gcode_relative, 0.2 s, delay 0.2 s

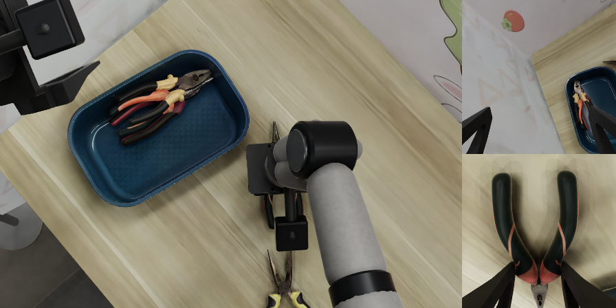R 397 41 21, 5 8 -100, -80 61 0, 42. L 279 255 371, 79 2 -61, -30 -85 -43, 89. Camera 218 -56 1017, 14 16 -98, 75 -66 0

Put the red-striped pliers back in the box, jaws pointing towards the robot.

T1 G91 G1 X-1.0 Y0.2 Z-0.6 A0.0 B0.0 C0.0 S56.8
